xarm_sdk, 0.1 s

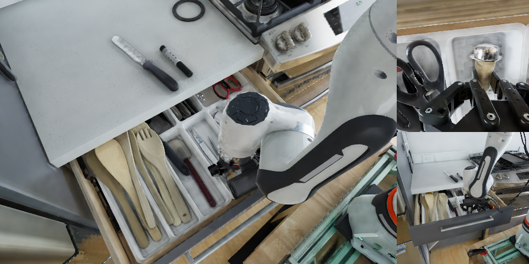R 343 194 -136, 0 -1 -100, 23 97 -1, 24. Camera 222 414 574, 35 -29 -89, -64 -77 0
arm.set_servo_cartesian([343.0, 193.8, -136.0, -179.6, -0.1, 166.6])
arm.set_gripper_position(226)

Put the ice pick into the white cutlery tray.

arm.set_gripper_position(363)
